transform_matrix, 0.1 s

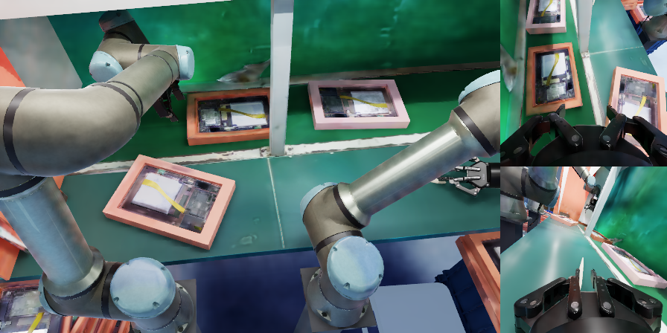R 317 -622 38, 36 86 -35, 90 -23 36, 26. L 534 163 174, -6 -34 -94, -98 17 0, 87. Camera -260 25 942, 59 -6 -80, -10 -100 0
right matrix: -0.233 0.902 0.364 0.317 0.446 -0.234 0.864 -0.622 0.864 0.364 -0.348 0.038; gripper: 0.026
left matrix: -0.164 -0.985 -0.061 0.534 -0.925 0.175 -0.338 0.163 0.344 0.001 -0.939 0.174; gripper: 0.087

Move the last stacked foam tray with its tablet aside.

right matrix: -0.221 0.906 0.360 0.316 0.460 -0.228 0.858 -0.622 0.860 0.356 -0.366 0.050; gripper: 0.067
left matrix: -0.164 -0.985 -0.061 0.535 -0.925 0.175 -0.337 0.163 0.343 0.002 -0.939 0.174; gripper: 0.088
